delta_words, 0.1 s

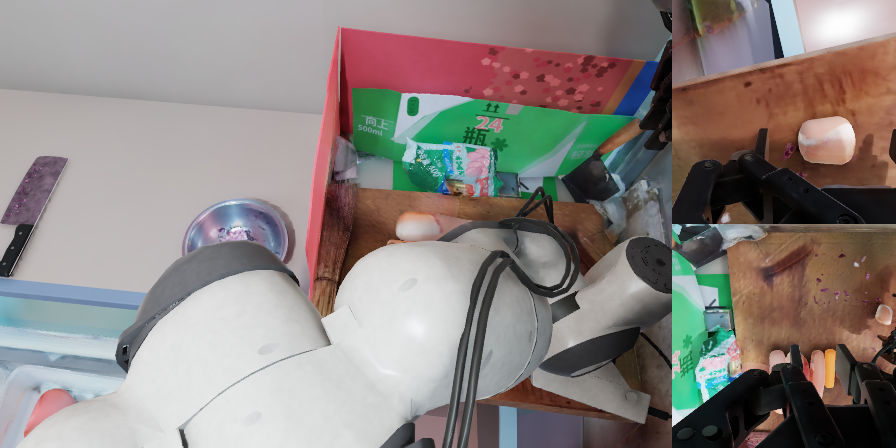R 394 493 434, 0 100 0, -11 0 -99, 30. L 321 821 241, -3 100 -1, -94 -2 34, 87. Camera 882, 0 85 52, 100 0 0

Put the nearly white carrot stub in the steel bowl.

R right 0 open 1 L right 3 down 5 away 2 cw 1 tipright 1 open 1
